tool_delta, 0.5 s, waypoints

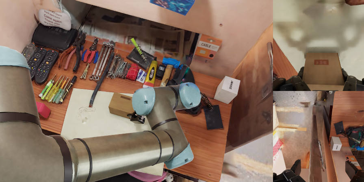R 429 475 111, 13 87 47, -96 -1 29, 87. L -17 862 316, -55 82 16, -30 -1 -96, 68. Camera 909, 0 91 41, 100 0 0

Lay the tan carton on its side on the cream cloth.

L501500502501500500519
